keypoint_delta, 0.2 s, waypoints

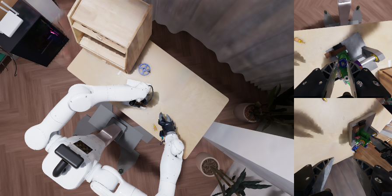R 120 1115 -59, -14 68 72, -79 -52 34, 52. L -65 1151 56, -10 99 -10, -74 0 67, 22. Camera 1280, 0 100 5, 100 0 0

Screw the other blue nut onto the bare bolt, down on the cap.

R500500500497498502504502499 L499501500487500512513500490
